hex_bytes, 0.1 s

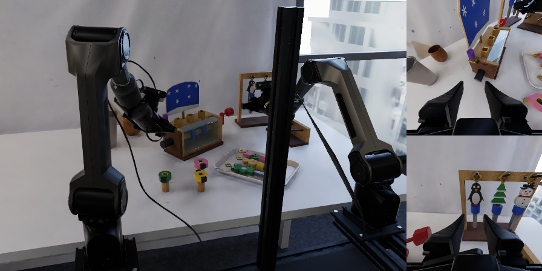R 203 401 1277, -26 10 96, 96 -1 27, 39. L -143 402 977, 14 64 76, 93 18 -33, 46. Camera 528, 0 40 92, 100 0 0

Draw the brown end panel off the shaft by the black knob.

8008008008008008009BF7AE7E186D6DC8B88328A0
